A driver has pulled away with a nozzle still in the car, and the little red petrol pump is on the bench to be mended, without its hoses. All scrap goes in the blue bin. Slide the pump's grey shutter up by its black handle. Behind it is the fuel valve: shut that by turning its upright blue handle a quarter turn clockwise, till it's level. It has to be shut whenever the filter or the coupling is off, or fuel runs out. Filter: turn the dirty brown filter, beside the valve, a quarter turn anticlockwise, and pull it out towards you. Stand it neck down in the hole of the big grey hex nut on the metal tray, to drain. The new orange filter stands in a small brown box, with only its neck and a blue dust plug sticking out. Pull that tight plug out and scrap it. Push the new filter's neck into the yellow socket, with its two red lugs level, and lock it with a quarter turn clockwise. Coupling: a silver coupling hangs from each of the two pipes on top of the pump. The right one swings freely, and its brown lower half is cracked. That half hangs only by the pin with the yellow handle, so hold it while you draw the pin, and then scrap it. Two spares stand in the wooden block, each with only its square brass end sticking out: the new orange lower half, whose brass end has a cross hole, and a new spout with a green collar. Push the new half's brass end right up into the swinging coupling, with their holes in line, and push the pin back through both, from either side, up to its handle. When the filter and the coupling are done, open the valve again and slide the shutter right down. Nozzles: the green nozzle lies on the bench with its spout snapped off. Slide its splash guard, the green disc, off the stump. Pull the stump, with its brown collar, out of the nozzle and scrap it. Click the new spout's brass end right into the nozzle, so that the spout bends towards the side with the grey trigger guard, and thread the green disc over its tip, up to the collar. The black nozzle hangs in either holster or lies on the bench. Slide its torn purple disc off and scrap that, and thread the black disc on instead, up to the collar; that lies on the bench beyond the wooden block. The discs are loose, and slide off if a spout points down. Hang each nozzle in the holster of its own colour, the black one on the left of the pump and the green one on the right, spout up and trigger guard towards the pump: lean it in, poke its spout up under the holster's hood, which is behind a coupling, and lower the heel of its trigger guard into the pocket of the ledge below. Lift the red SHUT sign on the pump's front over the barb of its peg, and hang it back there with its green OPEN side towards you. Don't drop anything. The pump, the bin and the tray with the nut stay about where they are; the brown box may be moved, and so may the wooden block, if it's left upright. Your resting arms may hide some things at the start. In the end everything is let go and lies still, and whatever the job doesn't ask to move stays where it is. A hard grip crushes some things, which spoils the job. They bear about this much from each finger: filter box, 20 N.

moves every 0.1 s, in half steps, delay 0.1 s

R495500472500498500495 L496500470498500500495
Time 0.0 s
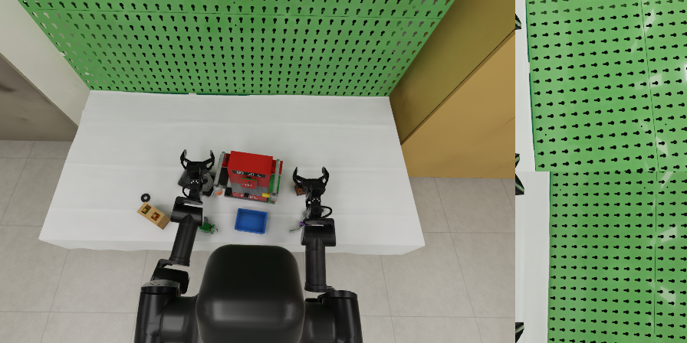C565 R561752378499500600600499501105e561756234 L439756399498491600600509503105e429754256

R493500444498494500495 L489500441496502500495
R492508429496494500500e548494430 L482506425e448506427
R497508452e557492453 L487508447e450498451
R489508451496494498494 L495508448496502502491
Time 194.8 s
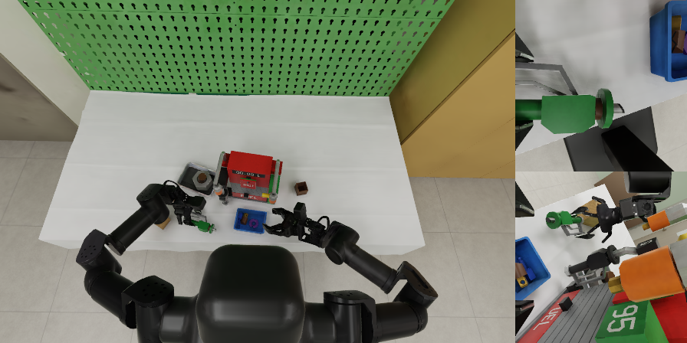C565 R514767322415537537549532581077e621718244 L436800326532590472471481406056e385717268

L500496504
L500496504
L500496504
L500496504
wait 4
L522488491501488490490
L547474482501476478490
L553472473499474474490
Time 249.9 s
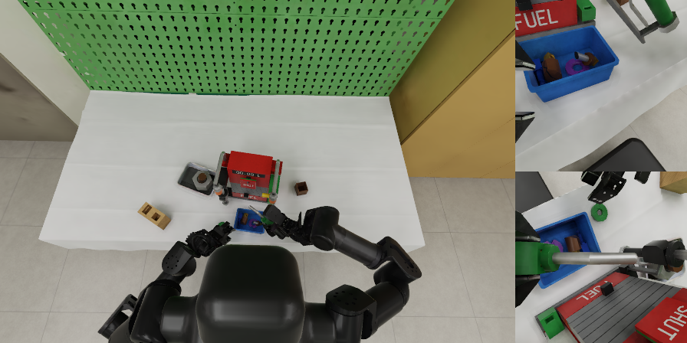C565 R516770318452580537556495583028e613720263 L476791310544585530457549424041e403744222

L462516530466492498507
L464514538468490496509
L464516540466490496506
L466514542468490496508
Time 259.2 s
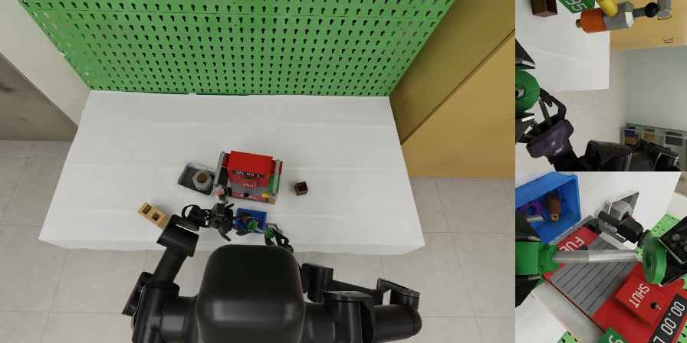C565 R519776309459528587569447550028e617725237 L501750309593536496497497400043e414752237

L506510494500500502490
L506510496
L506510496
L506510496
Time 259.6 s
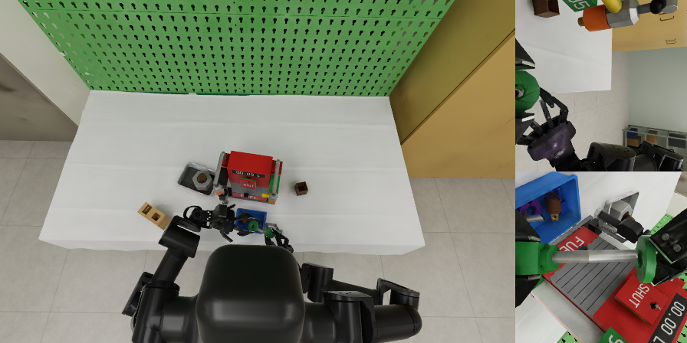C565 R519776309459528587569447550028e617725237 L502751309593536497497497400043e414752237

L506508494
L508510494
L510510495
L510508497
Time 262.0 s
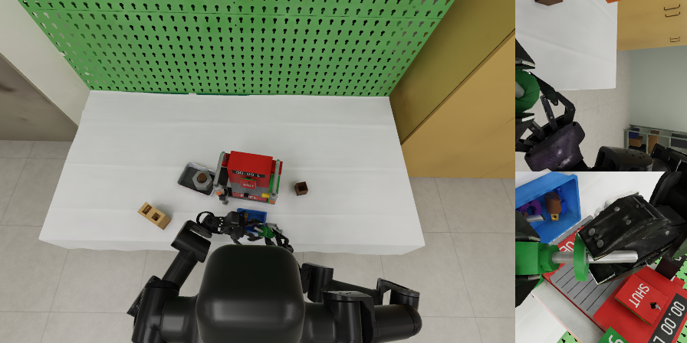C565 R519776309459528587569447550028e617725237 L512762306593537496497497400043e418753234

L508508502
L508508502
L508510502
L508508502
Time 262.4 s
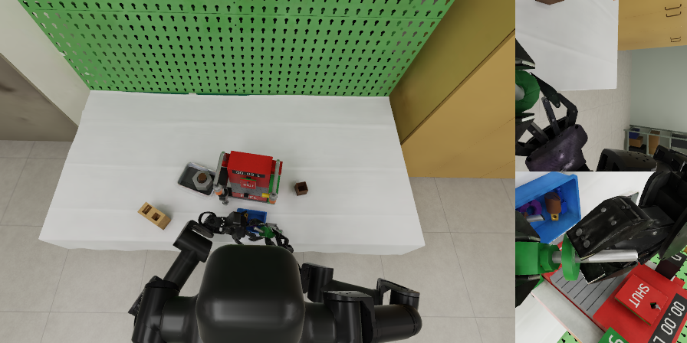C565 R519776309459528587569447550028e617725237 L513764306593537496497497400043e419754235

L508508502
L510508503
L508508500
L504502500
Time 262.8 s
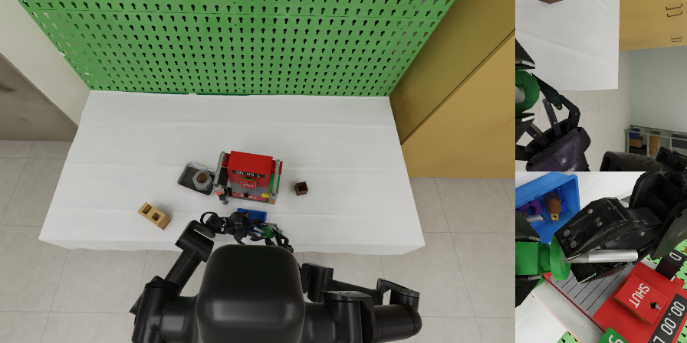C565 R519776309459528587569447549028e617725237 L514766307593536496497497400043e420754235

hold
hold
hold
L502502500500500502514
L502502500500500502514
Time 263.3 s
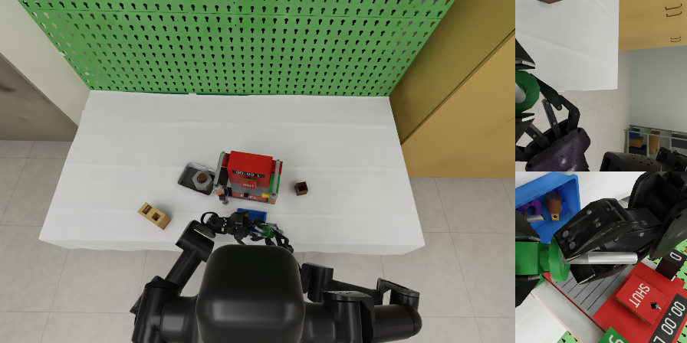C565 R519776309459528587569447549028e617725237 L515766307593537496497497400044e420754235

L502500500500500500512
L500498502500500500505
hold
hold
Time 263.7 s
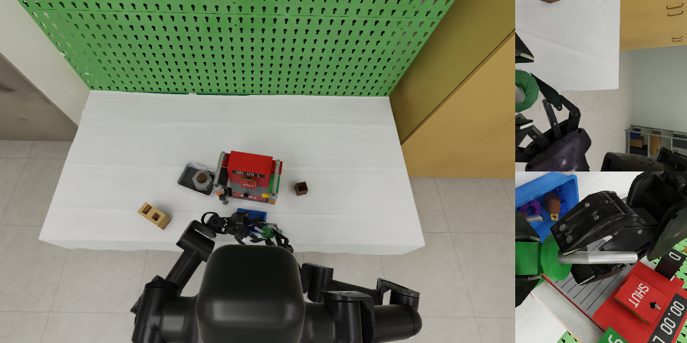C565 R519776309459528587569448550028e617725237 L515766307593537496497497400056e419754235

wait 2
L472490501
L446482501498498500500
L458490504
L484500501
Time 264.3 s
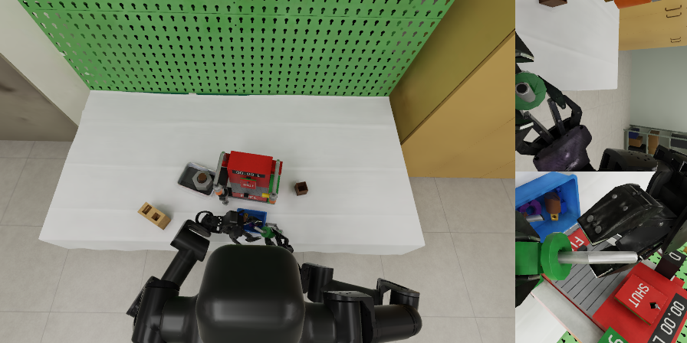C565 R519776309459528587569447550028e617726237 L508764308593537497498496400057e417753234

R505504512498512506490 L478506503494498498500
R509506524497526512490 L458510508488494495500
R509506528495530516490 L441524517480488495500
R507508528495530518490 L437534521472486495500
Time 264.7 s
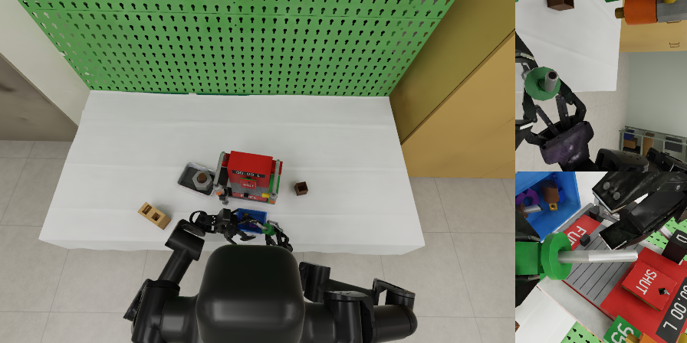C565 R521777314470527591579453540028e614730236 L502765309594533497501488401057e416752232

R505504516497518510490 L459526514482490497500
R505506514497518510490 L461522514484490495500
R511506525495526514490 L451526515476488493500
R503504516495518510490 L459524514482490497500
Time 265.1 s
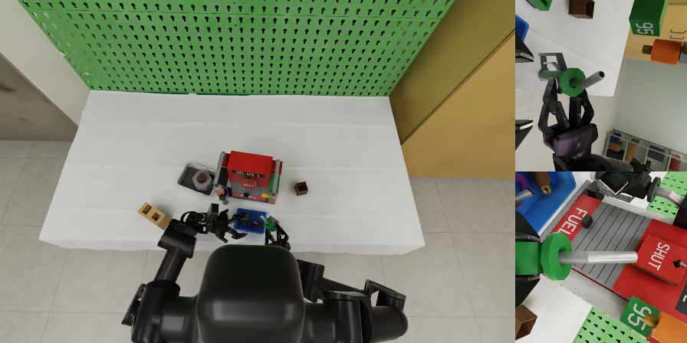C565 R522778318484527595589462526028e609735236 L492771312596529500508473404057e415752230

R503502514498514508490 L467520512484492495500
R505506516497518510490 L465520510482490493500
R505506516497518510490 L461522514484490497500
R504504508498512506490 L476514507488494497500
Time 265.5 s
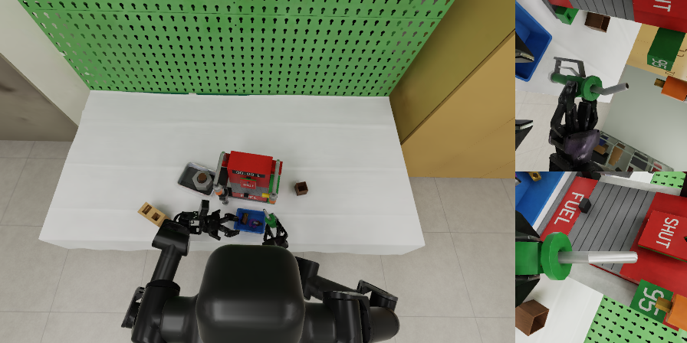C565 R523779322493528596593467516028e604740235 L486774314596526502512462408057e415752230

R505504512498516508490 L488506503
R507506518497520512490 L496502502
R505504518497518512490
R503504510498510506490
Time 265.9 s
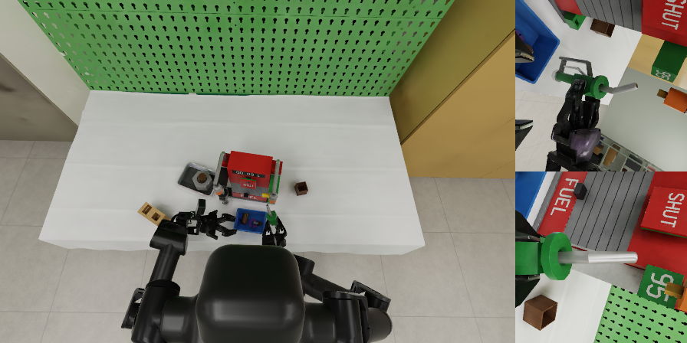C565 R524779325503529596596474505028e598743234 L484775315597526503513460410057e415752230

R502504508498510504490
R505504510498514506490
R503504512498514508490
R505504512498514508490
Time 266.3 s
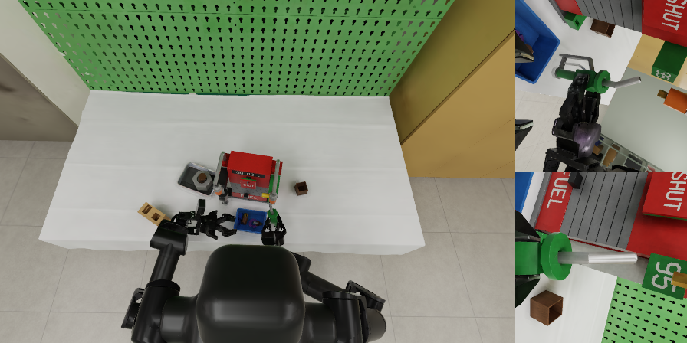C565 R525780327509531595597477498028e595746234 L484775315597526503513459410057e415752230

R504504508498510506490e477514487
R502502504e487508487
hold
hold
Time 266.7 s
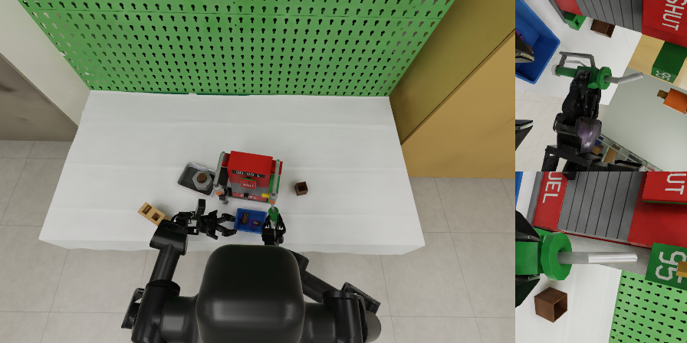C565 R526780328513532594598480494028e592747233 L484775315597526503513459410057e415752230

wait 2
R501500518
R504500536
R507496548
R507496548
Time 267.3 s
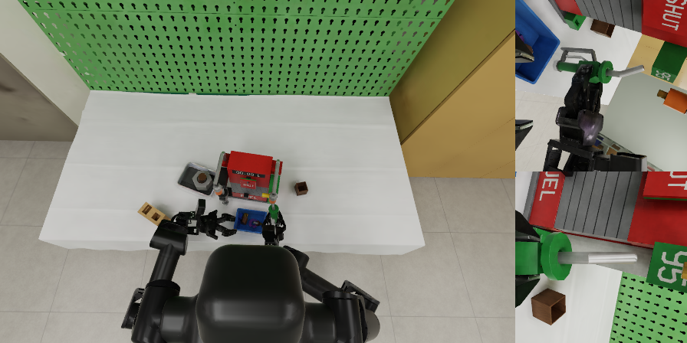C565 R526781334512532594598480494028e591748235 L484775315597526503513460410057e415752230

R498486534504500508490
R489478519505500514490
R485472511503500516490
R485468509503500518490
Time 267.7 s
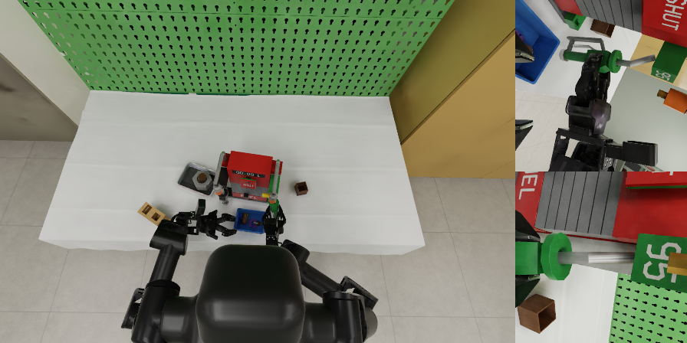C565 R525778338510531594599487494028e590748237 L484775315597526503513460410057e415752230

R487468509503500516490
R489474509501500512490
R489478509501500512490
R489478511503500512490
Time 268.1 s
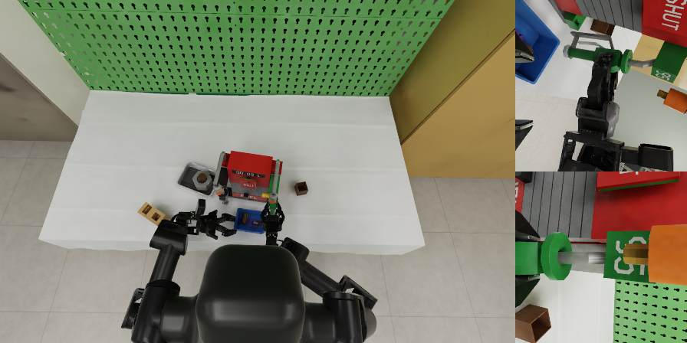C565 R522772340507531595600498494028e589749237 L484775315597526503513460410057e415752230

R493486510502500508490
R498492504
R500494502
hold
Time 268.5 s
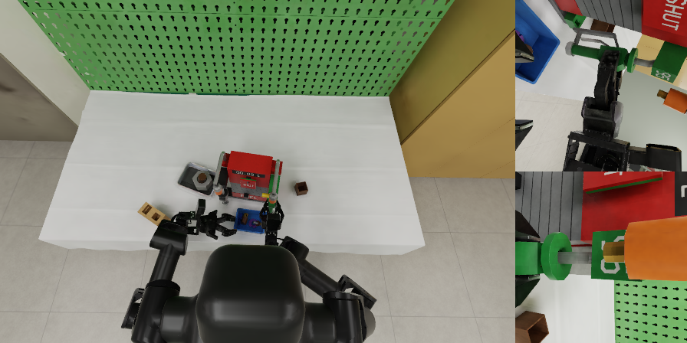C565 R522771341506530595600501494028e589749238 L484775315597526503513460410057e415752230

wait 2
R502498508
R501498514
R501500512
R499500510
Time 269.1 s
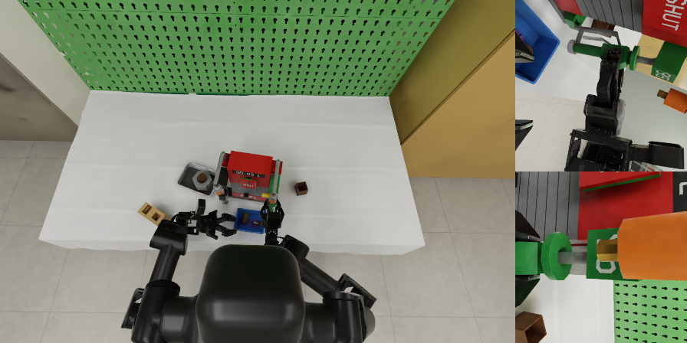C565 R522771343506530595600501494028e588749239 L484775315597526503513460410057e415752230

R501500512
R501498512
R500502506
R498508502
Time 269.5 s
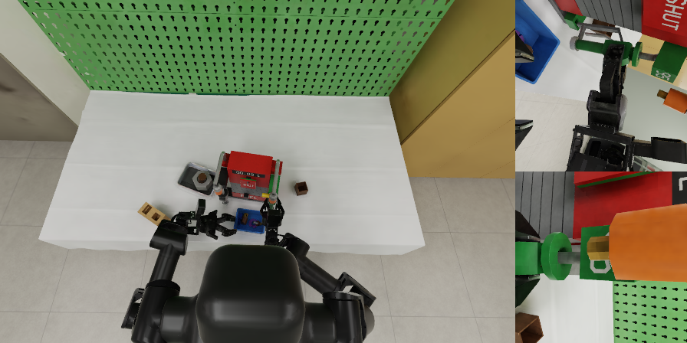C565 R522771345506530595600501494028e588749240 L484775315597526503513460410057e415752230

R500510500
R498510500
R498512500
R498512502
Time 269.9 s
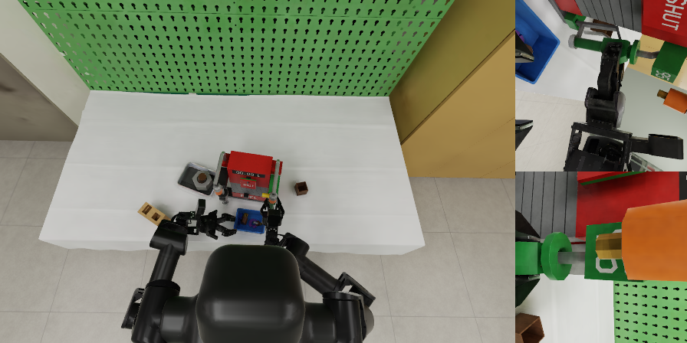C565 R523772345506530595600501494028e588749240 L484775315597526503513460410057e415752230

R498508500
R498504498
hold
hold
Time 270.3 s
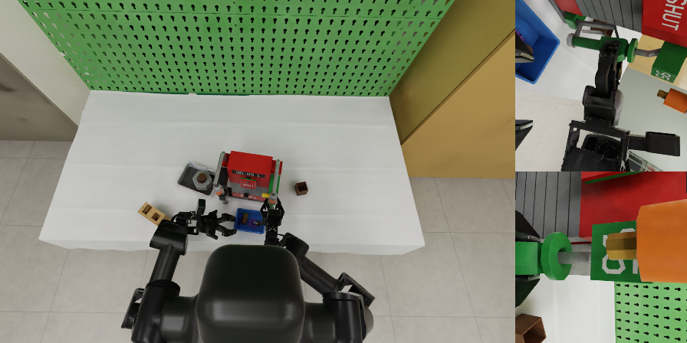C565 R523773345506530595600501493028e587749239 L484775315597526503513460410057e416752229

R498504494506500498490 L505490512506486502500
R497506488512500499490 L511480525510470507500
R497508486514500499490 L513476523510466507506
R497508486514498499490 L513474523510466505506
R497508486512498497490 L511476523510466505507e518498461
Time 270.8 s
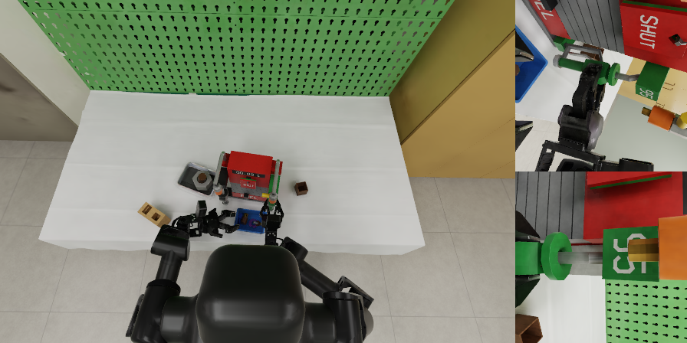C565 R522774343506520598600501494028e587750237 L486771321592529528536468413061e421753223

R497510486512498497490 L513476523512466505500e512496463
R499508490508500498490 L515478517510470507505
R498506496 L517476517510470507500
L517474521510468505505
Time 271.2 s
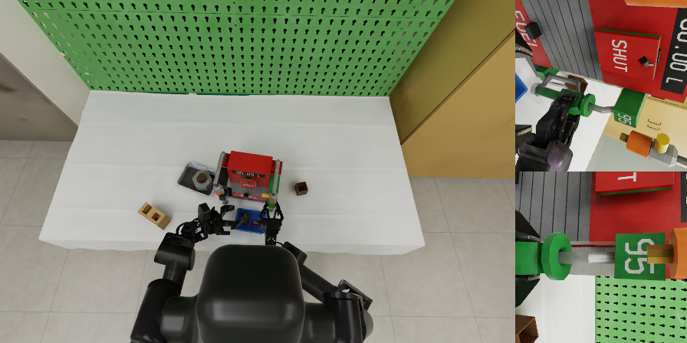C565 R522775342506514599600499494028e586750236 L487766328580530552559478423067e425753216

L519474519510468505500e511496477
R500500498500500500522 L519474521510468505506e499494484
R500500498500500500522 L517476517512470507500
R498496470500500500519 L517480515510474505506
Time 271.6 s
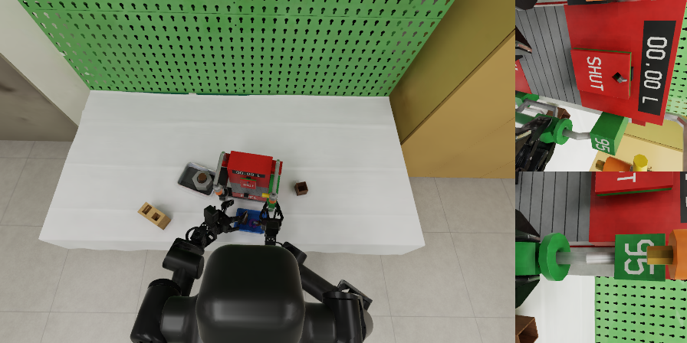C565 R522774341506514599600500494046e587750234 L489760334560528575580487441073e430753212

R497494440498500500506 L519480511506478500500e502500500
R496498430 L513482513506480502500e485502509
R498500454 L512488507506492504500
R499504480 L511482513508484504500
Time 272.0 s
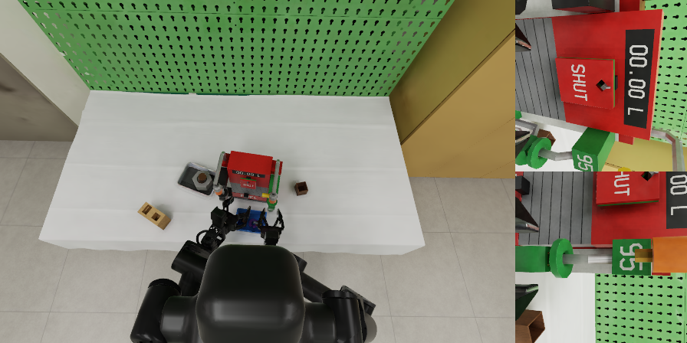C565 R521773331506515599600500494049e589749231 L491758336551526582586490450076e432753212

R502504494 L509476522510470507500e511508517
R502504498 L521474519510472503506e509510524
L521478517510480505506
L515484515508482502500
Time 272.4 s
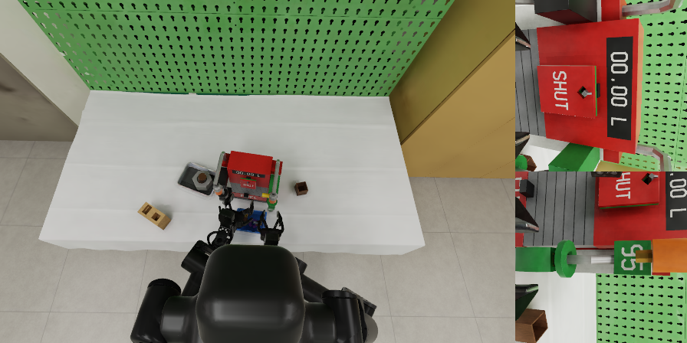C565 R521773330506515599600500494049e589749230 L492754341531522593595497469080e434754215

L512488509504490500500e491506526
L510492507502492502500e476506533
L505490510506490506500
L512490509504490502500
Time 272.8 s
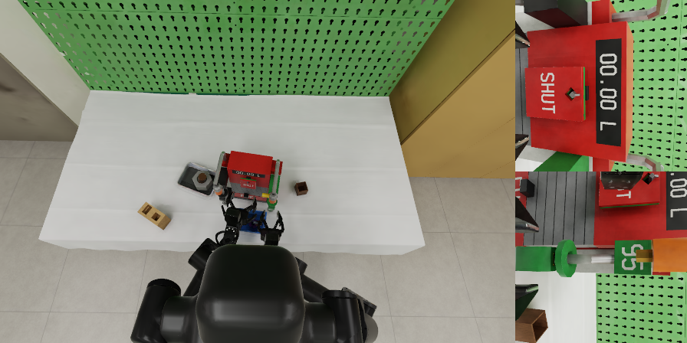C565 R521773330506515599600500494049e589749230 L493751343522519596597499478081e434756220

L510490509504488502500e494506530
L510488509506488502500e488506537
L510490507506496502500
L506496502
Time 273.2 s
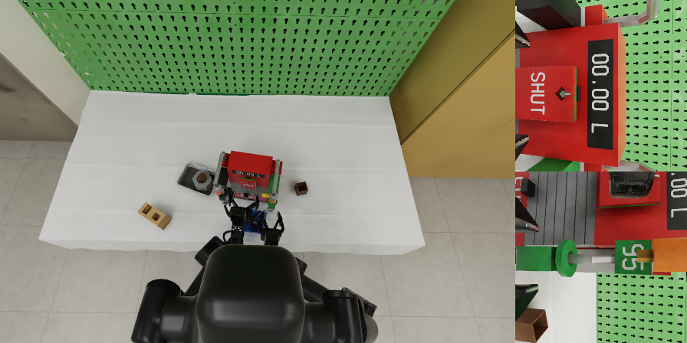C565 R521773330506515599600499494049e589749230 L494750344515516598599500485081e434756224

Le491500510
Le491500510
hold
hold
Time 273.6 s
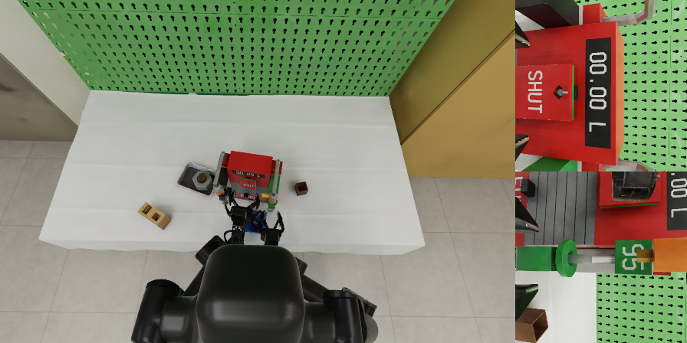C565 R521773330506515599600499494049e589749230 L494749345515516598599500485081e434757226

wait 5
L503504514
L505506526
L504502530e492502544
L503500528e482502545
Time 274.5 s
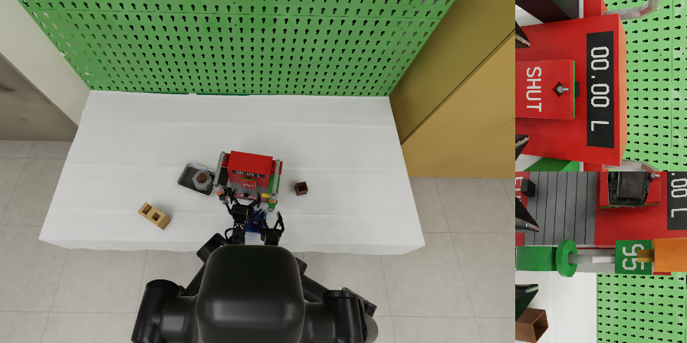C565 R521773330506515599600500494049e589749230 L495751348515517597599499485081e433757229

L503498522
L503498516
L501500512
L503500514e484498529
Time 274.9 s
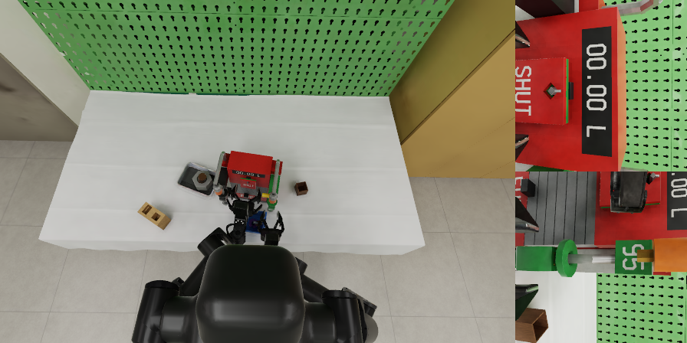C565 R521773330506515599600500494049e589749230 L496751352515516598599501485081e431757235

L501500516e480496535
L501498516
L502500508
hold
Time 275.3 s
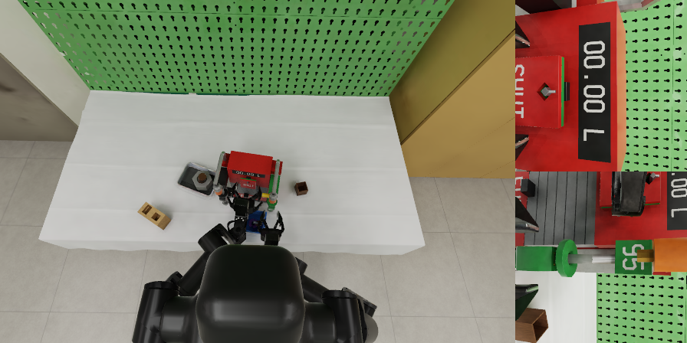C565 R521773330506515599600500494049e589749230 L496751354514516598599501485081e430757238

hold
hold
L502498500500500500460
L500498500500500500460
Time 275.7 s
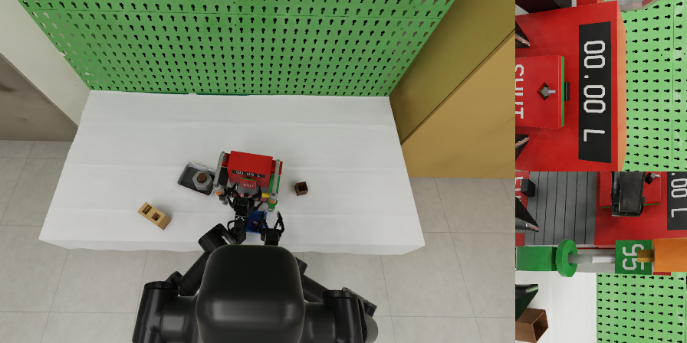C565 R521773330506515599600500494049e589749230 L496751354515516598599501485071e430757239

L500500500500500500460
L500500500500500500460
L500500500500498500460
L500500500500498500460
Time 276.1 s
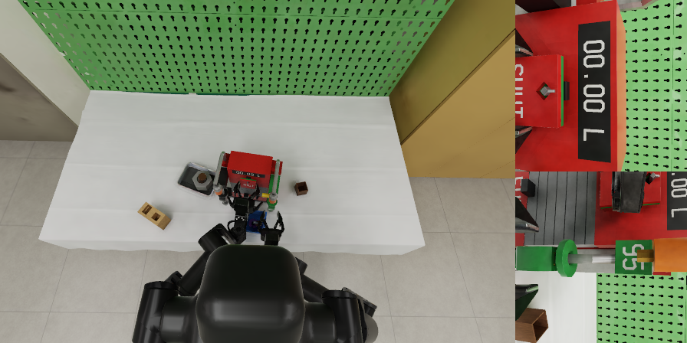C565 R521773330506515599600500494049e589749230 L496751354514516598599500486064e430757239

hold
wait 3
L500492500502500502490
L500484500
L500486500
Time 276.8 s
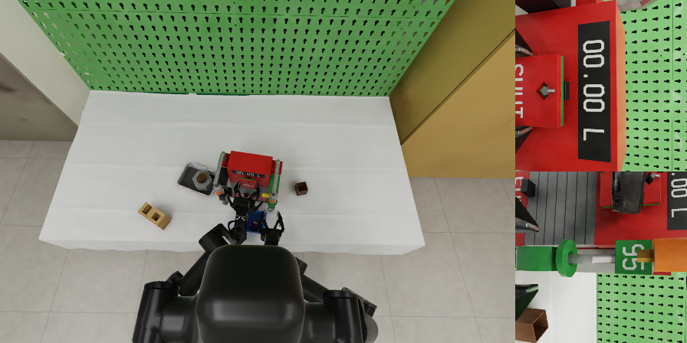C565 R521773330506515599600500494049e589749230 L496750354514516598599502486064e430757239

L500492502e489498509
L497496488e480496503
L495496476
R484494493502484500500 L494498458502504500490
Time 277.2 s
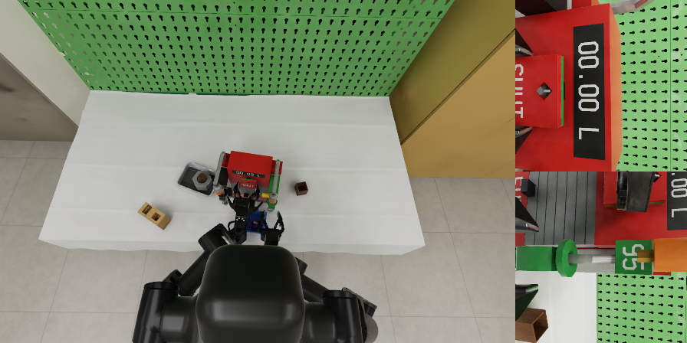C565 R521773330506515599600500494049e591748230 L496749352514515598599502486064e426756238

R469486486502468500500 L491502445500506500490
R465480484502464500507 L488510453500520500490
R465478486504464500507 L486514465500532502490
R463480486504462500508 L475518477500534506490
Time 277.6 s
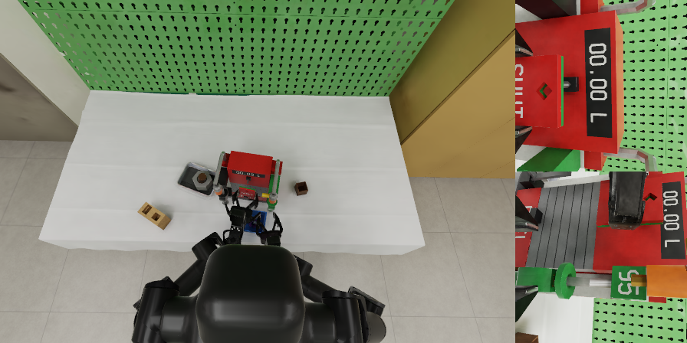C565 R514771327481514597598499519054e597744231 L495751343528515595596501472064e416752233

R465480486504462498505 L477514477502534504490
R465478486504464498506 L475514477502534504490
R465478486502464500505 L477516477500536504490
R465478486502462500506 L475516479502536504490
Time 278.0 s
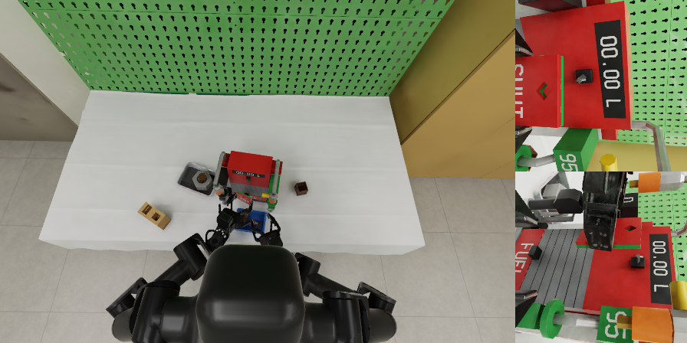C565 R506768323455514588589498545062e604739235 L492753337552515584585503447064e400744232

R467478488504462500500 L475516481502534506490
R467478488504464500506e515484515 L475520479500534506490
R465478486504464500505e511488517 L477516481500534504490
R467478488504464500506 L477516481500534504490
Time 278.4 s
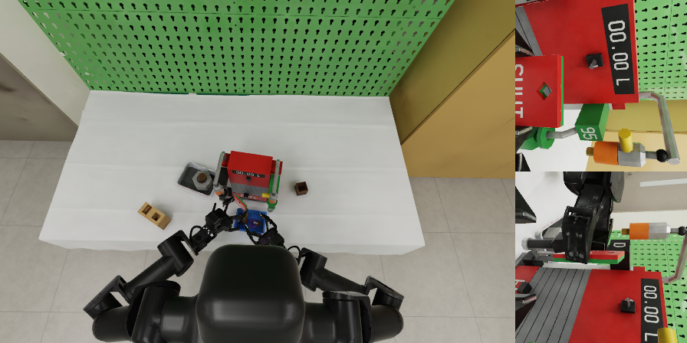C565 R498765319432513572573498569068e608735239 L489757332573516567567504426064e389734234

R467476488504464498500 L477514481502534504490
R467478488504464498506 L477514483502534504490
R465478488504464500505 L479514483502534504490
R467480488504464500507 L479510485502534504490
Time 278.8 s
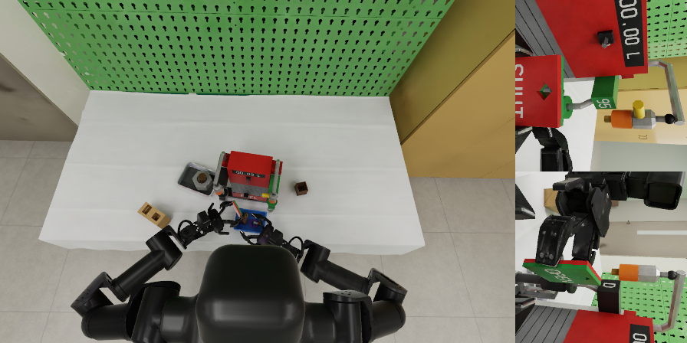C565 R491762315415512551551496586075e609733244 L486760326588518545545506411064e384729237

R465478488504464500500 L479510485502534502490
R463478488504464500506 L479512483502534502490
R463478488504464500500 L481514483502534504490
R478484497504480500500 L481510485502536502490
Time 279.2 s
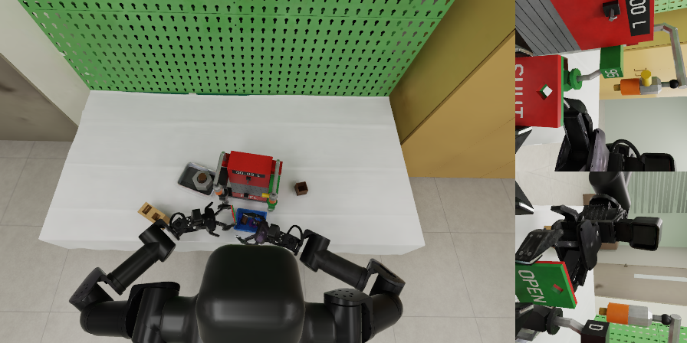C565 R484759311404512527526495596082e608733250 L483763321596520520519506402064e383728241

R494490504 L483508485502536502490
L490502495502518500490
R498496500 L492502498502514500490
R498496500 L491506487500522500490
